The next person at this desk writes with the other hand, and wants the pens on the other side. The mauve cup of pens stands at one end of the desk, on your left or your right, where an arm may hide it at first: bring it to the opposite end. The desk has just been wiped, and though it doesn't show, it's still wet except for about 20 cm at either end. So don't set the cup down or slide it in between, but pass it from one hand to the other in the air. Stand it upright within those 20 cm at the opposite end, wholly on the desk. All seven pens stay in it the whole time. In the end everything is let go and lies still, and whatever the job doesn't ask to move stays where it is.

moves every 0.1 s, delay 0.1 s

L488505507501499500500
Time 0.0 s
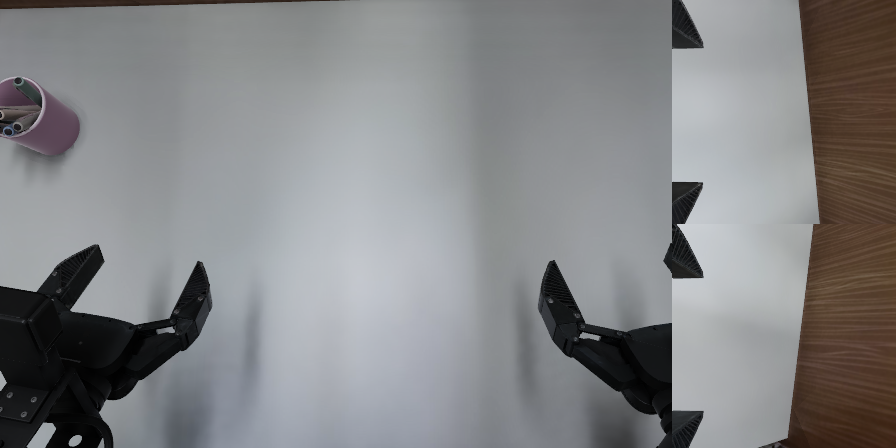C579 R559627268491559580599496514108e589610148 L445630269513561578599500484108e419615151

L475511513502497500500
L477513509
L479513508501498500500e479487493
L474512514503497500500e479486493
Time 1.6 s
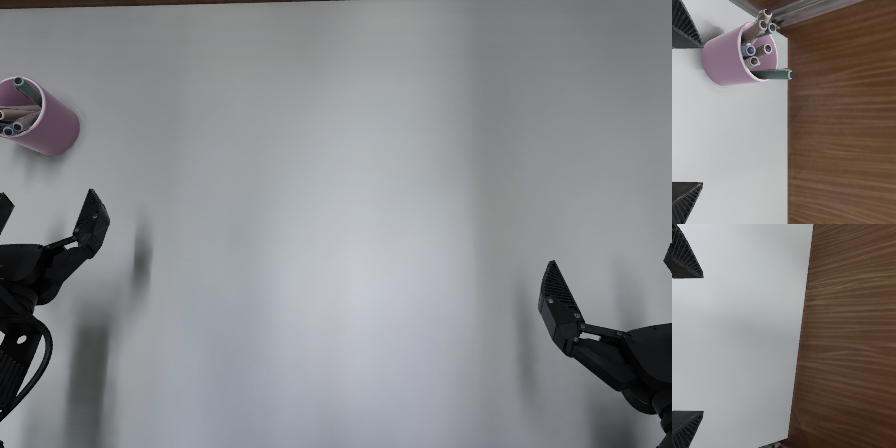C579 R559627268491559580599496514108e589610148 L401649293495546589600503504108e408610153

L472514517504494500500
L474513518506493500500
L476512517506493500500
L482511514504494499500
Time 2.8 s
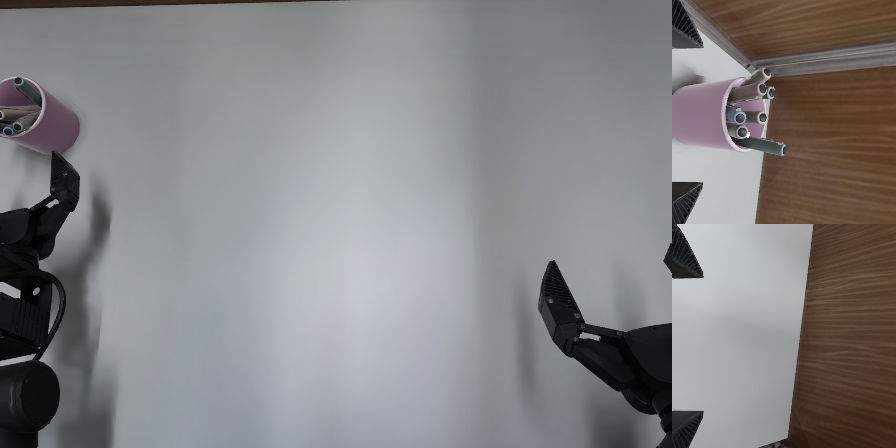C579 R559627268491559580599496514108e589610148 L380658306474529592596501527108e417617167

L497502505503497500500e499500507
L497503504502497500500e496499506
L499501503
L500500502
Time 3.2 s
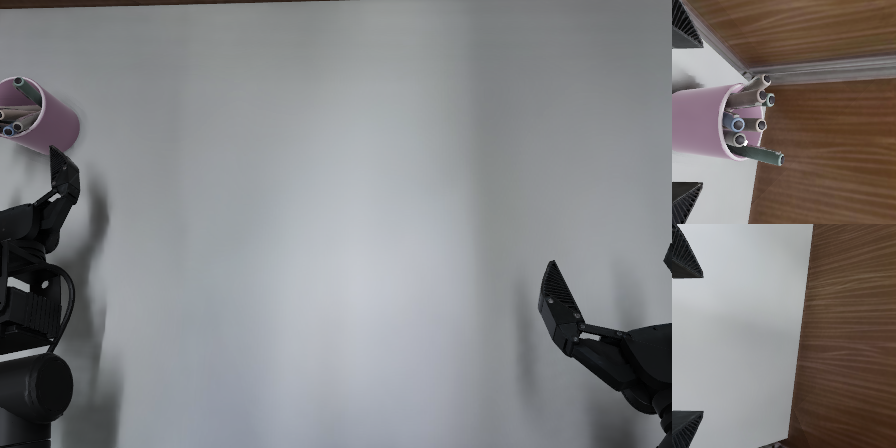C579 R559627268491559580599496514108e589610148 L379659308470526592595500531108e417618169

hold
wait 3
L498503515
L496507529
L496505531501501499500
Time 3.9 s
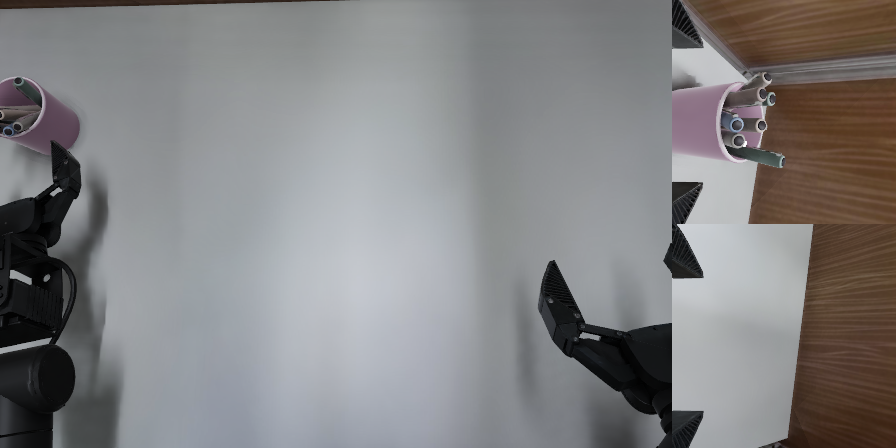C579 R559627268491559580599496514108e589610148 L378661312470526591595500531108e417618173

L496504526
L495504521
L496503519
L497503515
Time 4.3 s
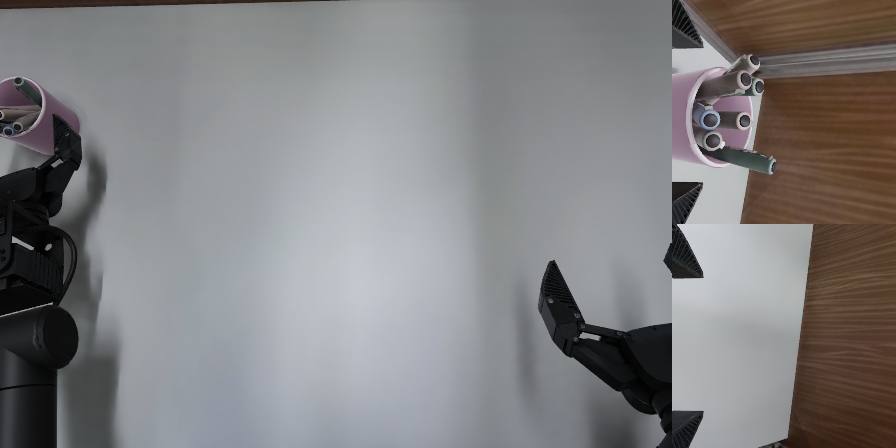C579 R559627268491559580599496514108e589610148 L376663321470526592595499531108e417618184

L498502512
L498502509
L499501508
L499502507
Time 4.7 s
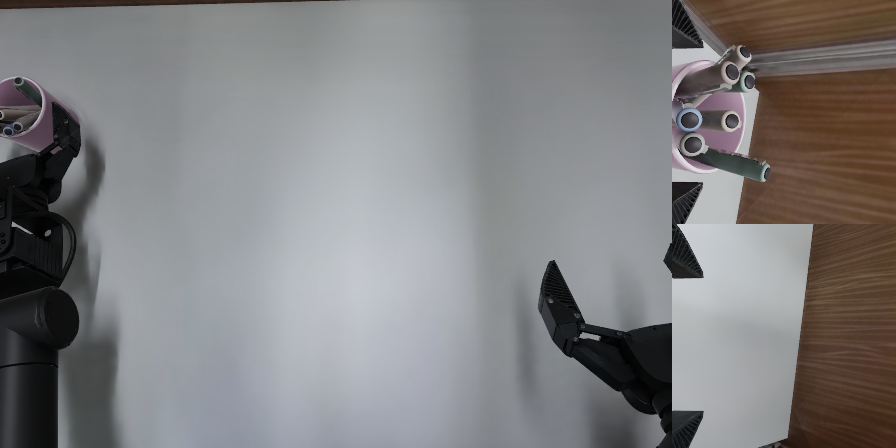C579 R559627268491559580599496514108e589610148 L375664326470526592595499531108e417617190

L499502507e495496509
L500502507e495496509
L499501506
L500500503501500500466
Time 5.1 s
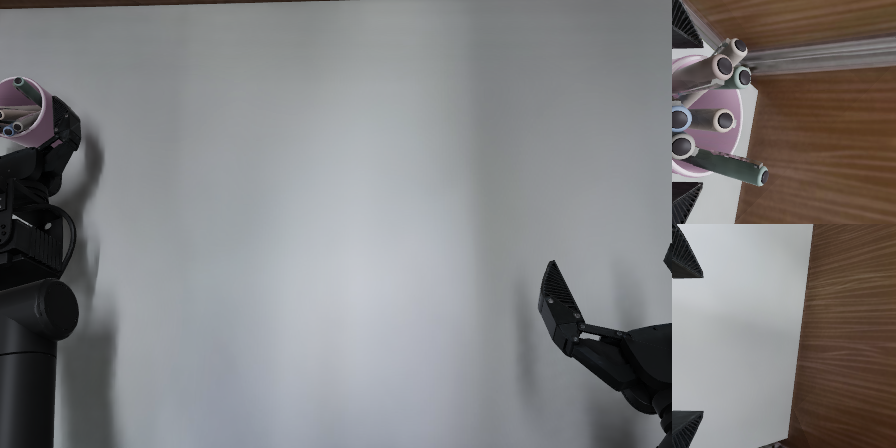C579 R559627268491559580599496514108e589610148 L374664329471526592595499531108e416615194

L500500501501500500466
L501501500500500500471
L502501500500500500486
L502501500500500500485
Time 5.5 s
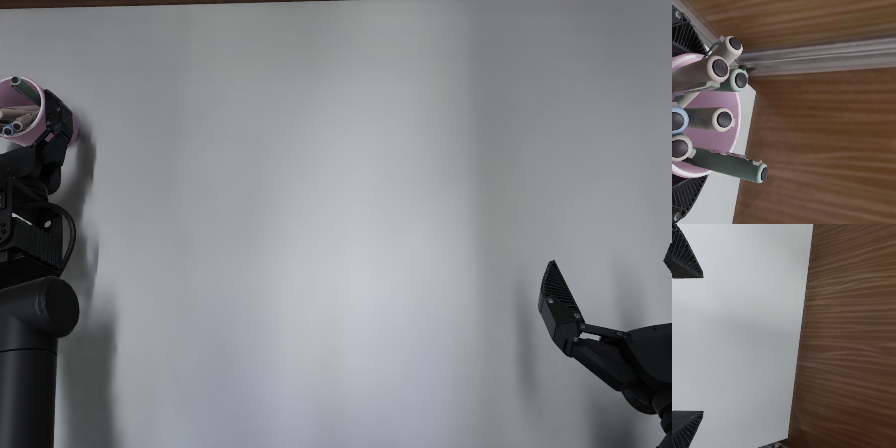C579 R559627268491559580599496514108e589610148 L374664329470525592595499531089e416615195

L502501501500500500485
hold
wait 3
R493503505501498501500 L501486500
R485506510501496501500 L501471500
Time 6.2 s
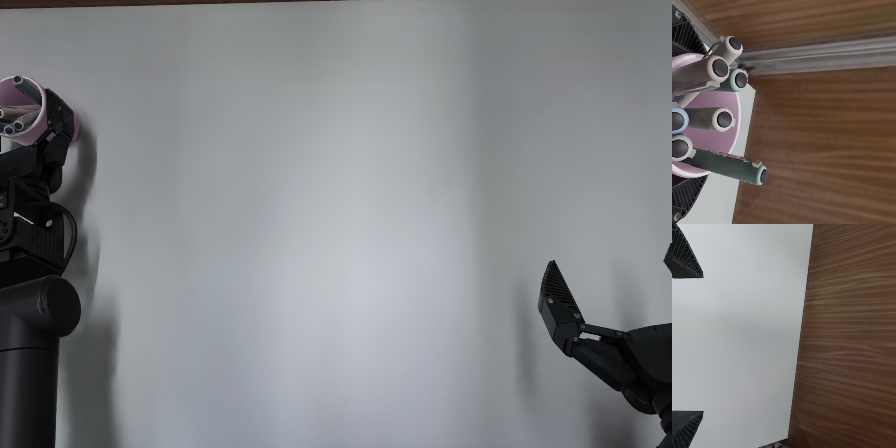C579 R559627269490558581599497514108e590610148 L375664329470526592595499531089e416615194

R488506505500497500500 L499473500
R487504509501497501500e513496509 L505472501502504501490
R482506513502495501500e516496513 L515472499500507500490
R481509513501494501500 L516466500501507501490
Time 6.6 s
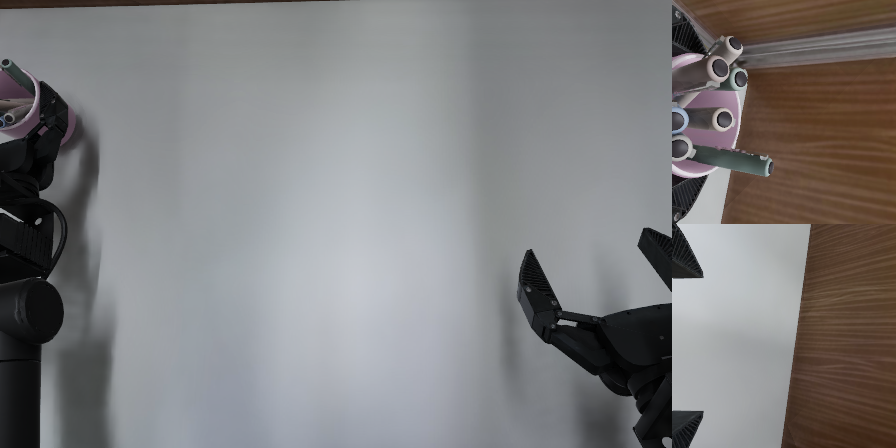C579 R553629273486557581598498519108e593609151 L378656329474527593596499527089e414615189

R479509512501494502500 L523473500502508501490
R480508514502494501500 L531483499501511501490
R479509513501494501500 L534488498500512501490
R479508514501494501500 L534489498501512500490
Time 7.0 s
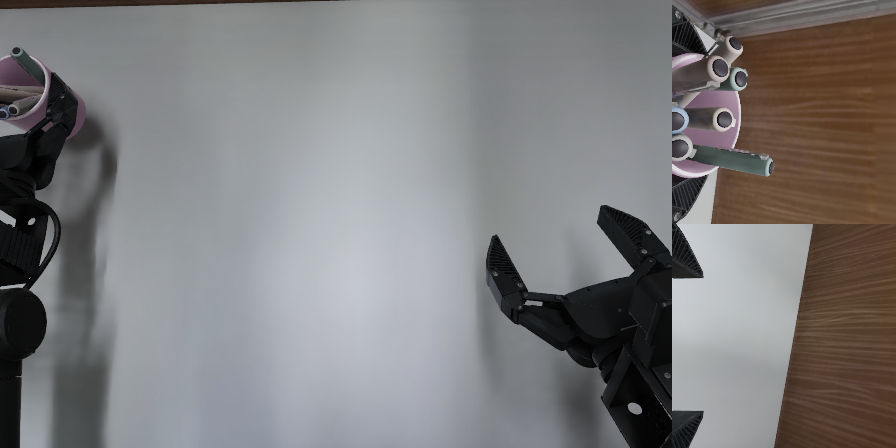C579 R545632278478555581596499527108e596609156 L389648328487527595599499514089e410614184

R479507515502494502500 L535490498501512500490
R480507514502494502500 L535492498501512501490
R480508513502494501500 L535492498501512501490
R480508514502493501500 L535493498501512500490
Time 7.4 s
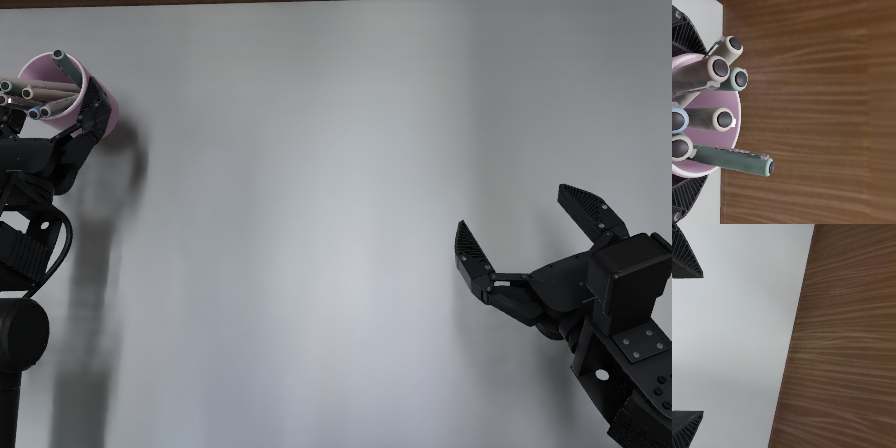C579 R537635284470552580594501535108e596610162 L404646327504526596600499497089e408614181

R480508513502493502500 L535493498501512500490
R481507514502494501500 L535494498501512501490
R480508513502493501500 L535493498501512501490
R480507514503493502500 L534493498501512500490
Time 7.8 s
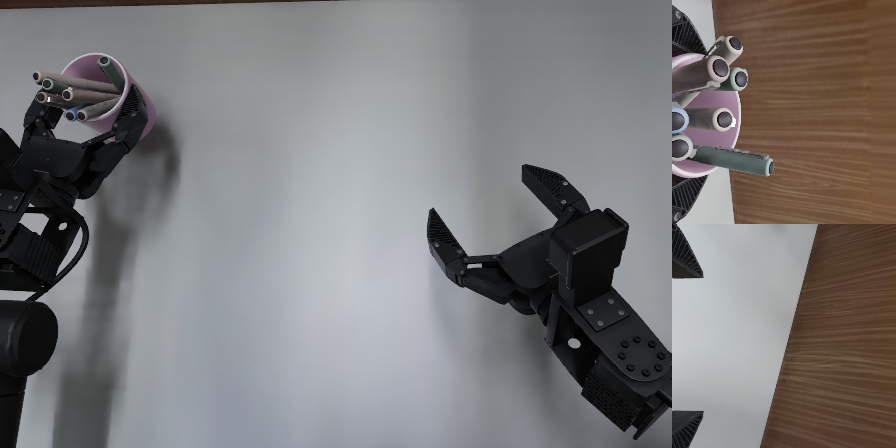C579 R528639289461549578590502544108e597611169 L419646326520527594598499479089e407613181

R481508514502493502500 L535492499501512500490
R480509514502492502500 L535493499501512500490
R480507515503492502500 L536493499502512500490
R480508513503492501500 L535494498502512501490
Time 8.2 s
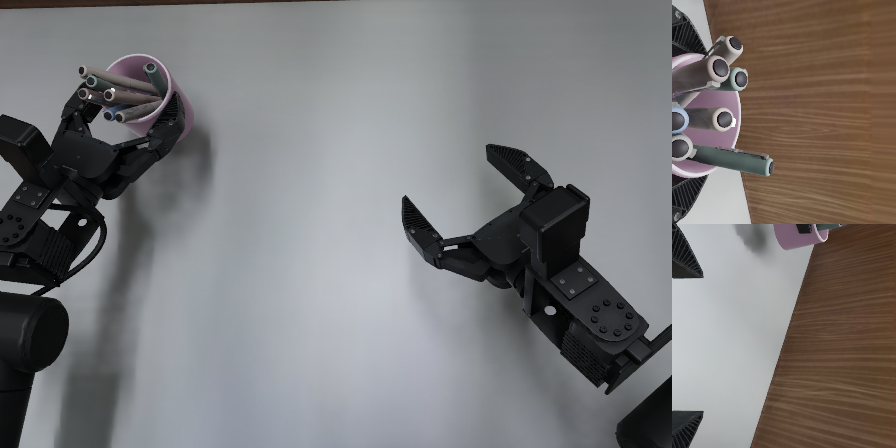C579 R520642295451545575584503554108e596612175 L434645325537527589593498462089e406612183

R480507513503492502500 L534495498501512501490
R480507513502492502500 L534494498501512500490
R482507513502492502500 L534494498501512500490
R482505513503492502500 L534495498501512500490
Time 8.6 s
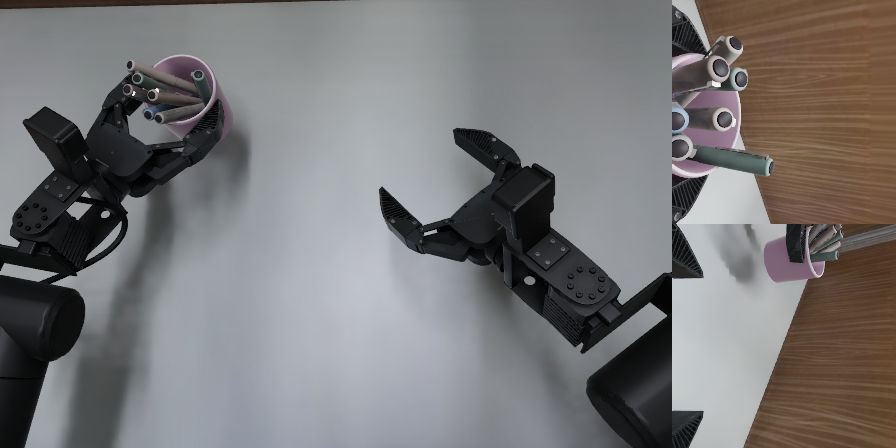C579 R512645300441540570577503564108e594612182 L450645323552527581584499446089e406612187

R484506512503492502500 L534494498501512500490
R484505511503492503500 L534494498501512500490
R486505511503492502500 L536495498501512500490
R486505510503492502500 L535495498501512500490
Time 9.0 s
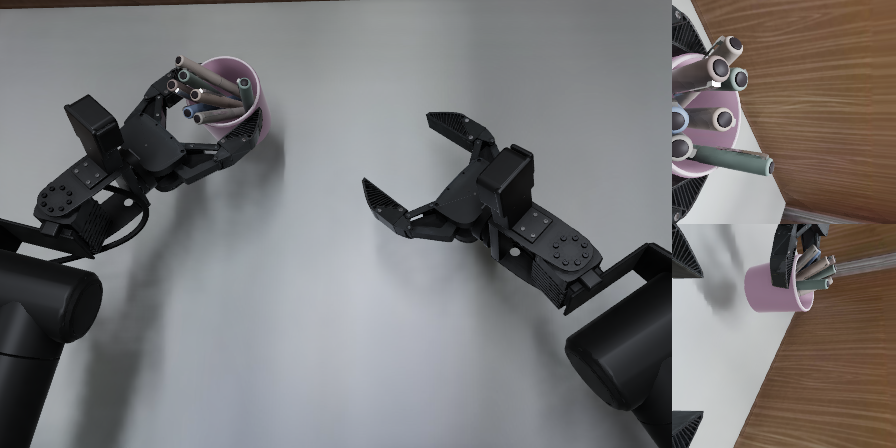C579 R505647304431535563568503573108e591613188 L464645321566527570573499432089e408611193

R487504509503492502500 L536494498501512500490
R488504508502492502500 L535494498502512500490
R489503508502492502500 L533494498502511499490
R493501506502495501500 L520496500501507499490
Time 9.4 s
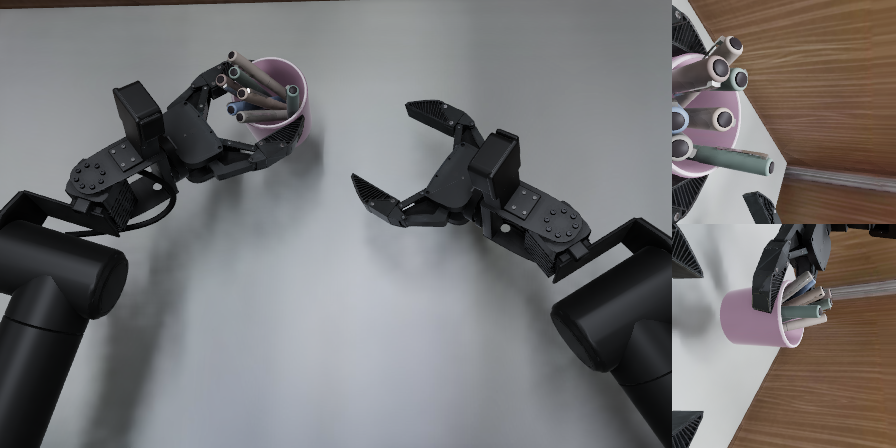C579 R500649307423531555559502581108e588613194 L479644319577527558560499420089e411611199

R496501504502497501500 L516496500501505500490
R495501503502496501500 L516496499501506500490
R495502503501496501500 L517495499501506499490
R496500503501497501500 L512495501501504500490
